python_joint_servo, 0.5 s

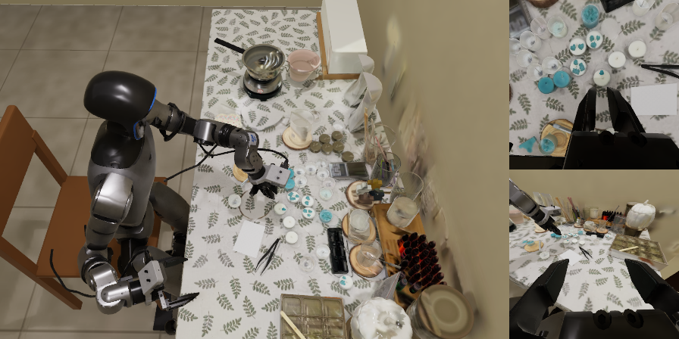R joints 12 -16 -73 -41 24 47 81, 164 -271 195, 89 38 -26, 40 -92 0, 82. L joints -71 17 -25 27 -83 77 58, 366 18 77, 46 -15 -88, -37 -93 -4, 15. Camera 315 -579 1101, 0 55 -83, 100 1 0
right.servo_j([0.217, -0.273, -1.267, -0.708, 0.424, 0.823, 1.409])
right.gripper.move(0.082)
left.servo_j([-1.233, 0.291, -0.442, 0.464, -1.448, 1.339, 1.006])
left.gripper.move(0.015)

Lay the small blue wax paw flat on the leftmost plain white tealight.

left.servo_j([-1.224, 0.299, -0.411, 0.433, -1.492, 1.360, 1.045])
left.gripper.move(0.016)
